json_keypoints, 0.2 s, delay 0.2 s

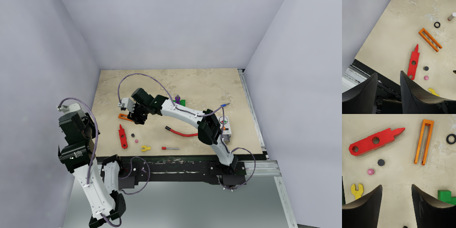R 250 204 158, 5 71 -70, 100 -7 -1, 43. L 127 374 312, 70 42 -58, 50 -87 -3, 34. Camera -163 8 966, 48 0 -88, -1 -100 -1
{"right": {"points": [244.4, 119.1, 242.6, 218.3, 206.4, 158.3, 281.6, 201.8, 157.9]}, "left": {"points": [42.9, 324.1, 382.0, 140.1, 350.5, 311.3, 113.1, 397.7, 312.8]}}

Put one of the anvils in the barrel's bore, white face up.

{"right": {"points": [220.6, 152.5, 203.2, 191.8, 241.1, 121.2, 255.8, 239.8, 122.2]}, "left": {"points": [40.7, 335.6, 401.8, 144.3, 348.2, 336.6, 124.0, 399.1, 337.3]}}
